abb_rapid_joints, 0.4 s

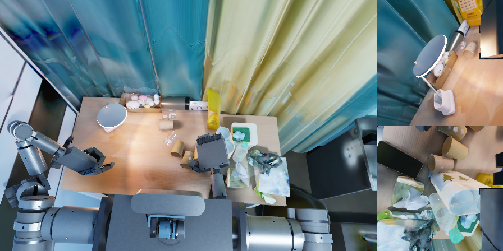R joints 93 -103 17 88 -73 -69 -129, 318 -132 282, -5 -25 -97, -85 53 -9, 109, tips -104 -20 159, -170 -136 148, -149 -159 150, -52 -80 41, -35 -101 41. L joints -106 -51 -118 102 -88 -145 -27, 339 442 340, 93 1 -38, -10 -96 -27, 168, tips -105 4 160, -204 186 113, -181 211 113, -47 84 39, -29 104 40. Camera 3 -43 1404, 40 1 -92, 5 -100 1
T_ROB_R: MoveAbsJ [92.7,-103.2,17.0,88.3,-73.3,-68.5,-129.3], vmax, fine, tool0;
T_ROB_R: g_MoveTo 108.9;
T_ROB_R: Set_thumb [-103.8,-19.7,159.1];
T_ROB_R: Set_index [-170.0,-136.1,148.3];
T_ROB_R: Set_middle [-148.6,-159.2,150.0];
T_ROB_R: Set_ring [-51.5,-80.0,41.2];
T_ROB_R: Set_little [-34.8,-101.2,41.1];
T_ROB_L: MoveAbsJ [-106.2,-50.8,-117.8,102.0,-87.5,-144.9,-27.1], vmax, fine, tool0;
T_ROB_L: g_MoveTo 168.0;
T_ROB_L: Set_thumb [-104.9,4.3,160.2];
T_ROB_L: Set_index [-203.9,186.3,112.6];
T_ROB_L: Set_middle [-181.3,210.8,113.5];
T_ROB_L: Set_ring [-47.0,83.7,39.3];
T_ROB_L: Set_little [-28.8,103.8,39.7];

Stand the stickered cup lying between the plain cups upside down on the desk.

T_ROB_R: MoveAbsJ [111.2,-116.9,19.2,63.8,-42.9,-65.5,-138.2], vmax, fine, tool0;
T_ROB_R: g_MoveTo 104.8;
T_ROB_R: Set_thumb [-103.9,-20.6,158.9];
T_ROB_R: Set_index [-168.4,-134.7,148.9];
T_ROB_R: Set_middle [-147.0,-157.7,150.6];
T_ROB_R: Set_ring [-51.7,-80.1,40.7];
T_ROB_R: Set_little [-34.8,-101.2,40.9];
T_ROB_L: Set_index [-203.3,185.8,113.3];
T_ROB_L: Set_middle [-181.1,210.6,113.8];
